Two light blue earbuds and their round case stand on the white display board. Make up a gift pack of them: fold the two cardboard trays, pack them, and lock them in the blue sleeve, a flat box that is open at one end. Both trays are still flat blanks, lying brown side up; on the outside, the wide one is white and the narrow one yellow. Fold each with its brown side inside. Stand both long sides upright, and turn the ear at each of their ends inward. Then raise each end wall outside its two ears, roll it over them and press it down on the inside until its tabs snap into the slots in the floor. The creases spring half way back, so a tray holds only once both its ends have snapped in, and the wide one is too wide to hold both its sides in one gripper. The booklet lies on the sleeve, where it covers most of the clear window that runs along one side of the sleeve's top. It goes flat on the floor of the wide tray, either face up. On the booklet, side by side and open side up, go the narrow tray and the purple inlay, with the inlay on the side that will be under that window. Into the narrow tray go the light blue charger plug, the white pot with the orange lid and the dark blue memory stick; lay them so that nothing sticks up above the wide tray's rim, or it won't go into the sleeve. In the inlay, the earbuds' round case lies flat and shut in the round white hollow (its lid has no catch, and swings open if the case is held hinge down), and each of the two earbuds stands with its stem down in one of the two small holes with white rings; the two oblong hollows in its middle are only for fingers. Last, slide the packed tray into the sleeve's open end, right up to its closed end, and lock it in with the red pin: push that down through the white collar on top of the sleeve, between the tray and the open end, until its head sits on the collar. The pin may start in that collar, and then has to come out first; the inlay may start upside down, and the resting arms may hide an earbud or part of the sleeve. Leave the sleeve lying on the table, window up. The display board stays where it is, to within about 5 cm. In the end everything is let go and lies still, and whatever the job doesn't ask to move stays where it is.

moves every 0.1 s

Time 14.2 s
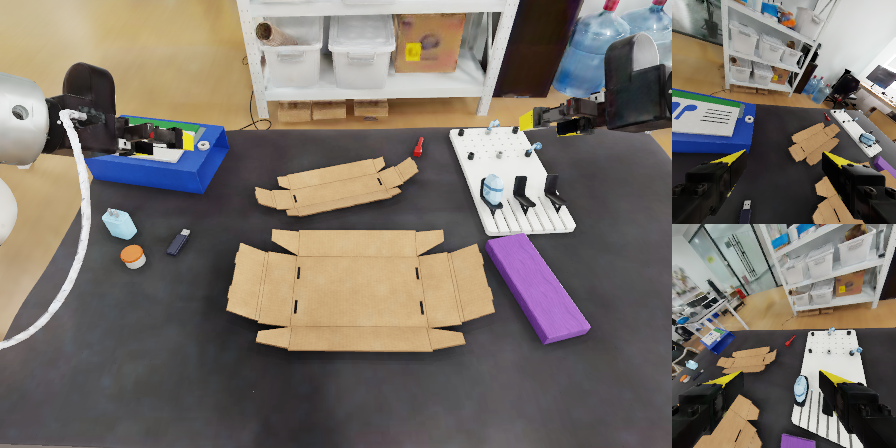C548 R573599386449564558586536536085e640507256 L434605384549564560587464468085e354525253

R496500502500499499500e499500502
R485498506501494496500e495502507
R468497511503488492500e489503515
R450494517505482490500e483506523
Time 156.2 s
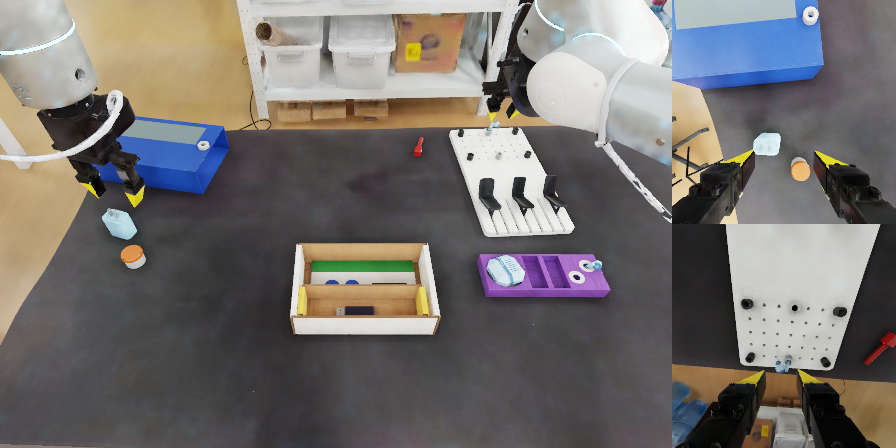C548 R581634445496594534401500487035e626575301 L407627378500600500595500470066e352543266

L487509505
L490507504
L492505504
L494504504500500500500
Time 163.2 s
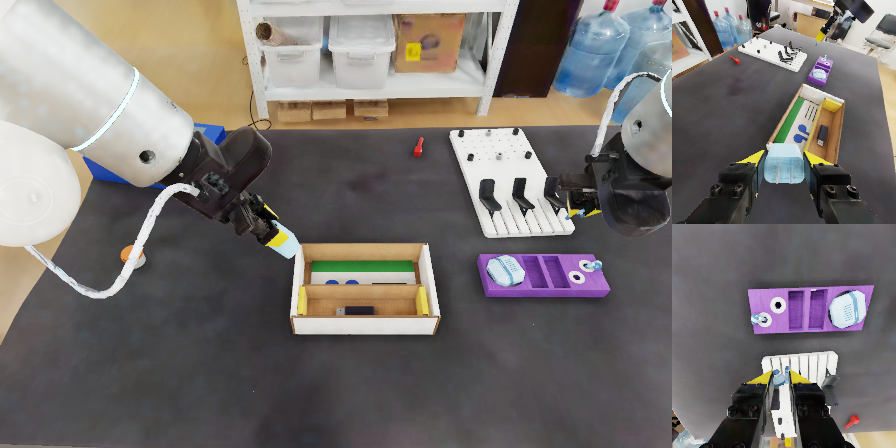C548 R591626367501594534400500504017e676548250 L478620352554583513540488409042e345558267

R505501462500502499500 L540499484504510494490
R504501472 L531499486502508495490
R505508475500502500500 L532498488503508495490
R505516475500503500500 L535497488504509494490
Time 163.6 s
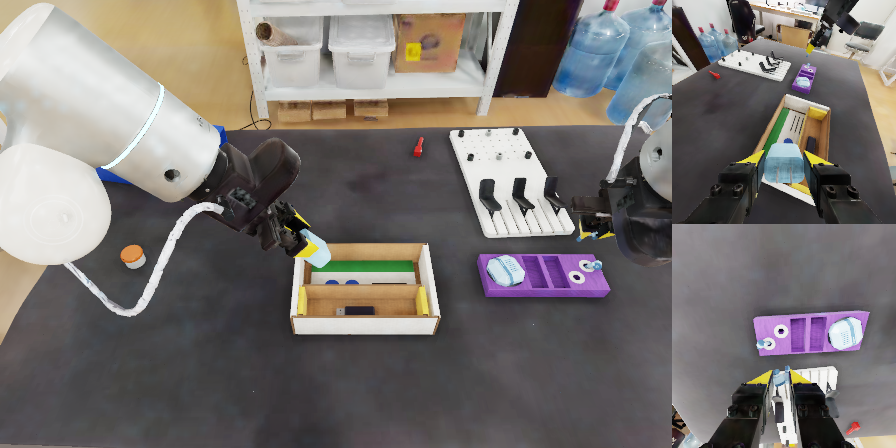C548 R592627357502594535400499507017e678544242 L489620347560579510529490405042e347565272

R506523470499503499500 L541498484504510493490
R505519477499502499500 L532498487503507495490
R504515487 L532499486502507495490
R503513496 L535499486504509494490
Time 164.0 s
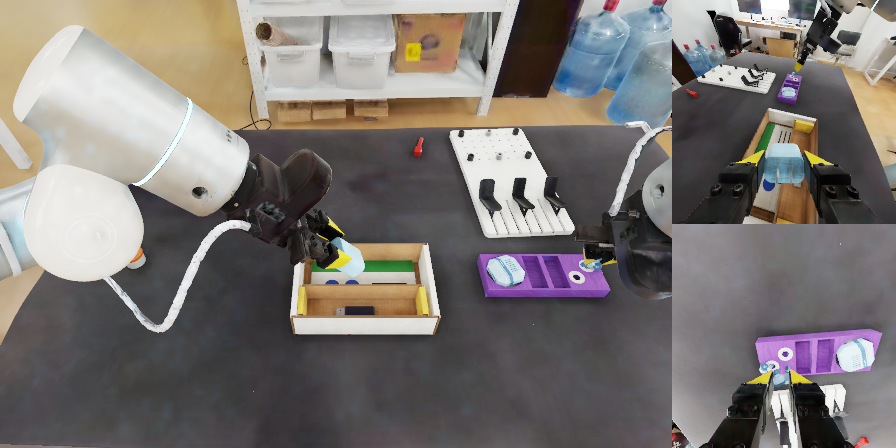C548 R593633351503594535400500509017e679544238 L499619343566575508520492402042e350571276

R502514498 L538500484504510494490
R500512498 L531500487502507495490
R500508498 L526503490502506496490
R500504498 L521506493502506496490
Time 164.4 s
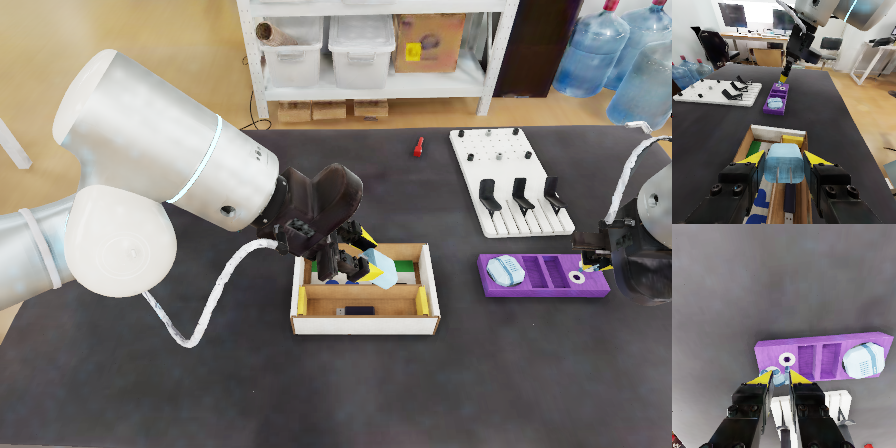C548 R593636350504594535400500509017e679545239 L510620339571570504510496401042e354579281

R500502499 L518508494502505497490
R500502499 L514507496501504497490
L511506496501503498490
L510505498501502498490
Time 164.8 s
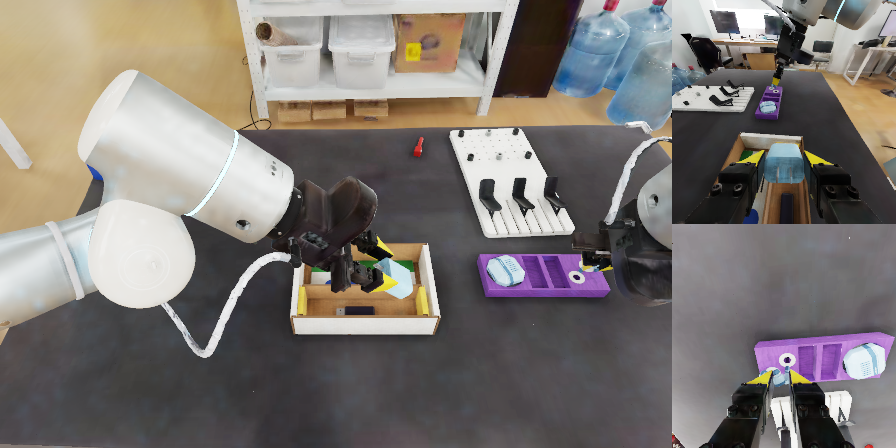C548 R593636350503594535400500509017e679545239 L516623336574568501503498400042e357584283

L508504498501502498490
L507503499
L506503499500502499490
L506503499
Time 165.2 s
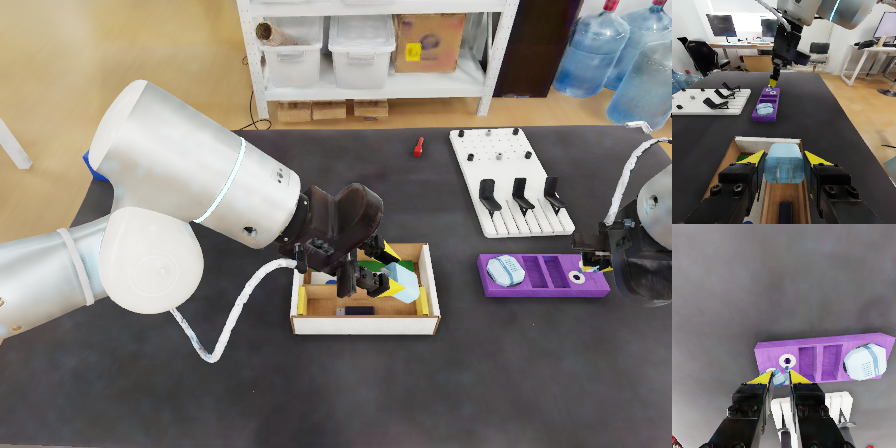C548 R593637350503594535400500509017e679545239 L518624335575567500501499400042e358587284

L506503499501502499490
L505502499
L503500500
hold
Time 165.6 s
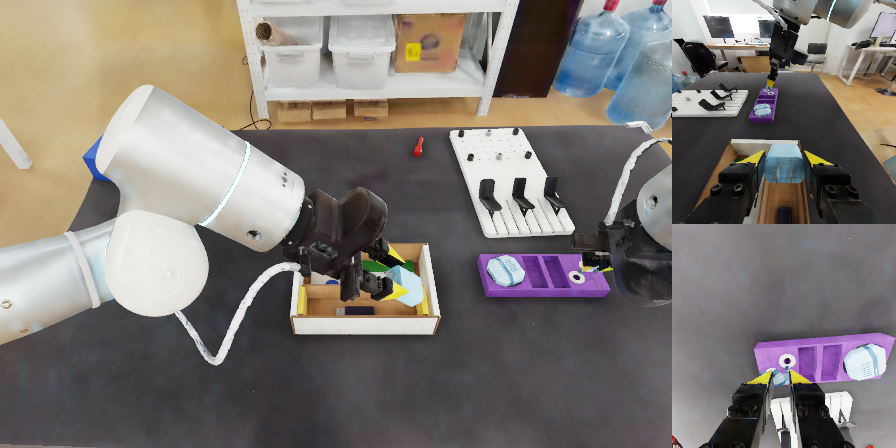C548 R593637350503594535400500509017e679545239 L519625335575566499499500400042e359588284

hold
hold
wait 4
R499502499 L501509500
R499503499 L501517500
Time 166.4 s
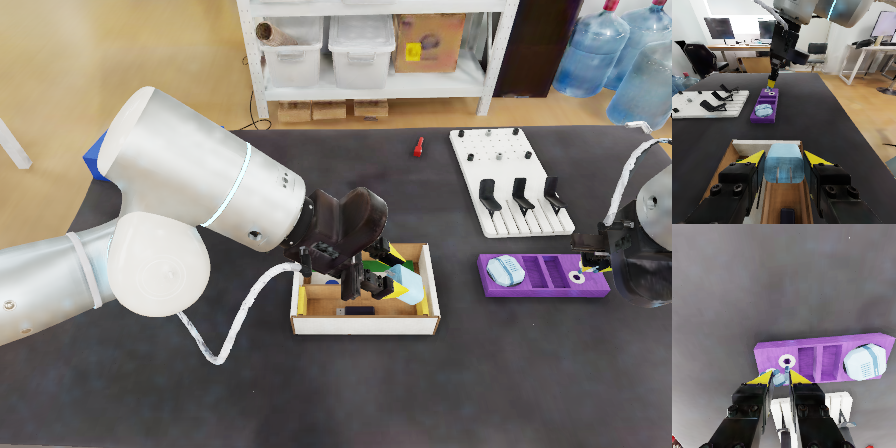C548 R593637350504594535400500510017e679545239 L520626335575566500499501400042e359589284

R499504499 L500521498
R500504499 L499519498
R500505500 L499515499
R500506500 L499512500
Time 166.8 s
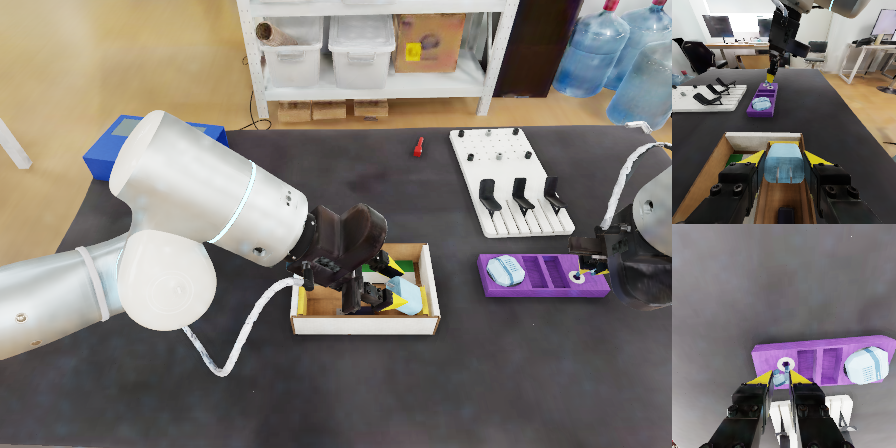C548 R593638350504594535400500509017e679546239 L520632335575566500499501400042e360593284

R501506500 L499510500
R501505500 L499508500
R501504500 L499506500
R501504500 L499503500499500500514
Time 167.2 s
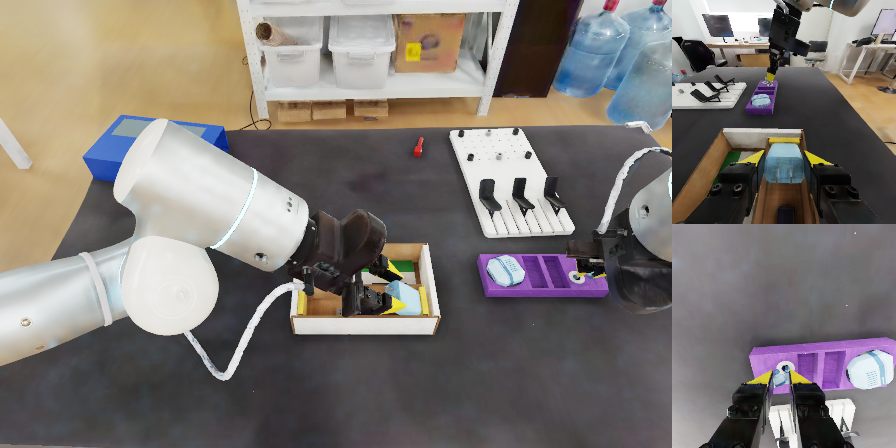C548 R593640350504594535400500509017e679547240 L520634335575566499499500400042e360594284

R501505500 L499502500500500500509
R501507500 L499502500500500500505
R501507500
R501504500
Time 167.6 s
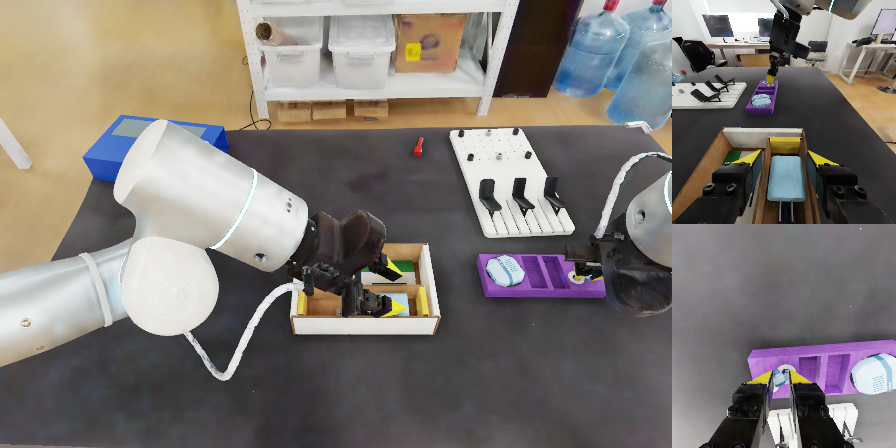C548 R593642350504594535400500509017e680548240 L520635335575566499499500400051e360594284

hold
hold
hold
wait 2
R501499501500501500514 L496485499
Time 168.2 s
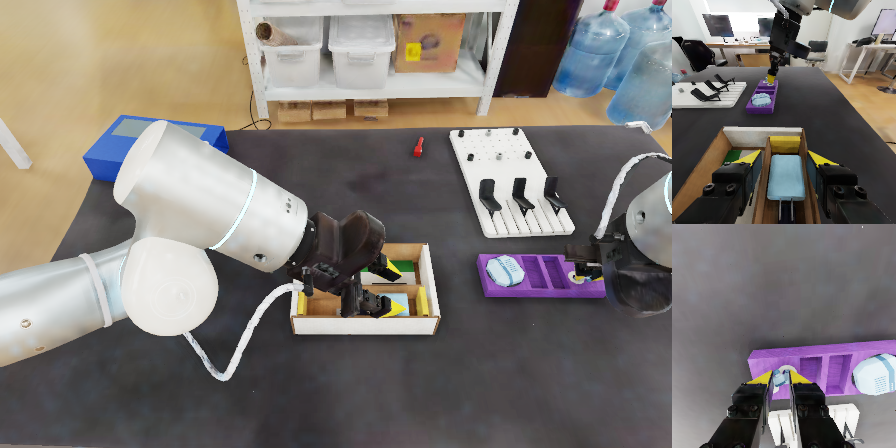C548 R593642350503594535400500510019e680548240 L519635335575566499499500400050e359594284

R501499501500501500509 L491471499
R500500500 L492473502
R500489500 L482479506501499504508
R500479500 L472483506500500507508
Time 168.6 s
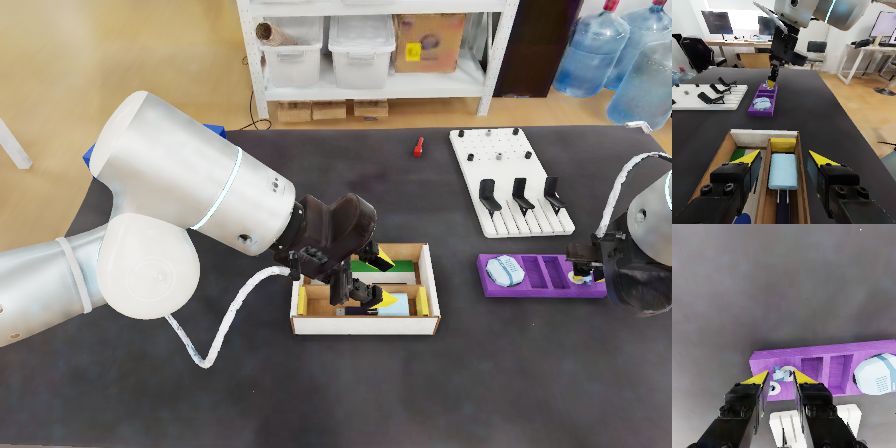C548 R593641349504594533401500511027e679547241 L514627335573568498499498400055e356587282

R499470502 L467478510502500508505
R492477503497498500500 L464484512503499508500
R486486503492497500500 L462492512503499509500
R481489507491497501500 L460497513501499509500
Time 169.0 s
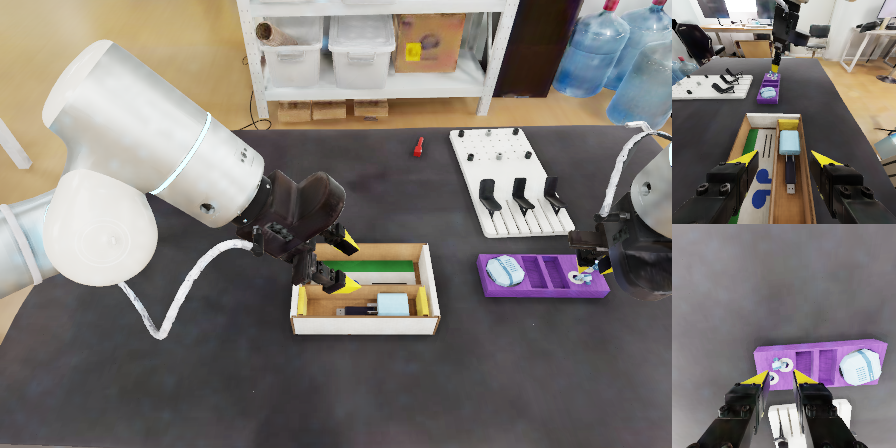C548 R591636349503597525400501508027e678545243 L502623338566576498499499400058e351576277

R485489508496498501500 L473497510501499505500
R485492507496498501491 L472497512501499505500
R484498503491498501491 L467500510501500507500
R480497506490497502495 L460499514501499509500
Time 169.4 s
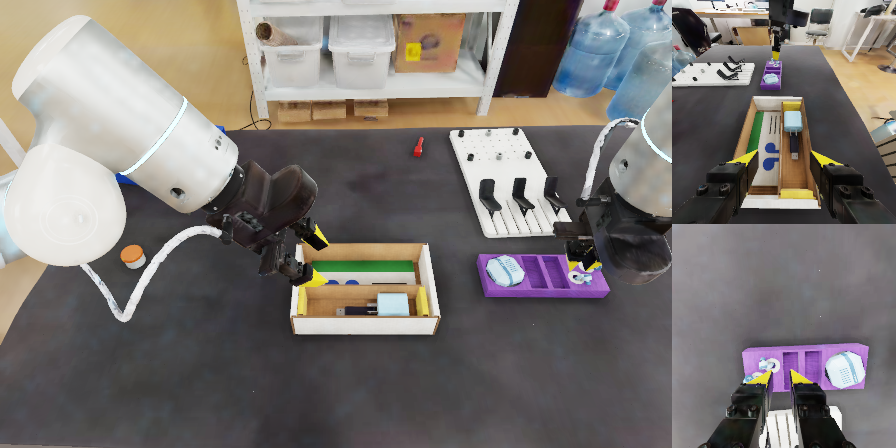C548 R587635349502599516400502506019e675547249 L492623340560580498498499400058e348570274

R484494508495498501500 L473498511501498506500
R487498507495499501500 L473498512501498505500
R487505503492498501500 L468500510501500507500
R485507505490497501500 L460500514501499508500
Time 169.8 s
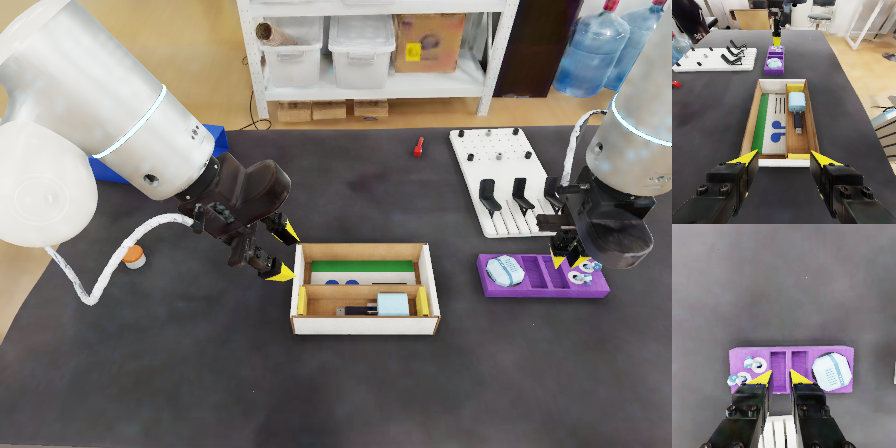C548 R582636350501600503400501502018e672550258 L479624344552585498498499400058e346563269

R489504505494498501500 L473497512501498505500
R494500505 L472498511501498506500
L467500510500500508500
L460499514501499508500
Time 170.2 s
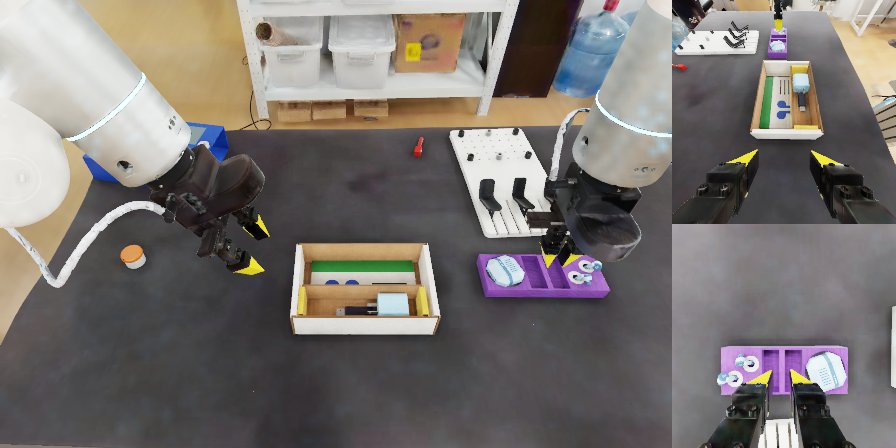C548 R580636352500600500400500501018e670551262 L468625347544590498498499400058e344557266

L474497511501499505500
L473498509501499506500
L468500509500499507500
L461499513501499508500
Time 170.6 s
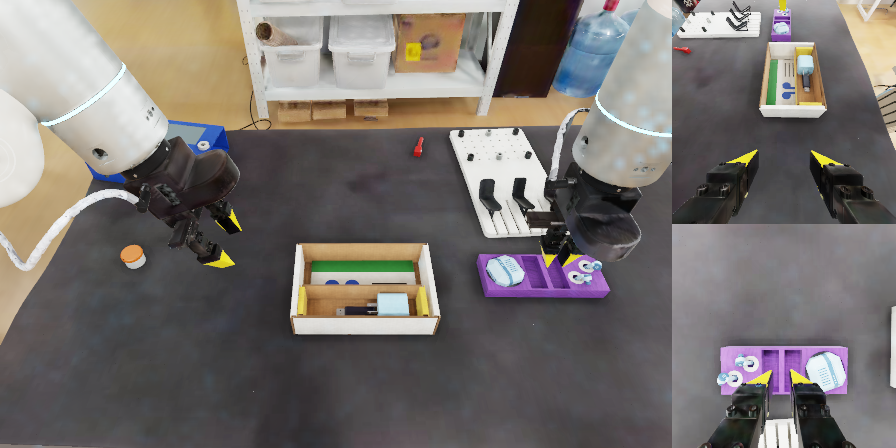C548 R580636352500600500400500501018e670551262 L457625350537593499499499400058e344553263

L473498511501499506500
L473498510501499506500
L468499510501500507500
L461499513501499508500
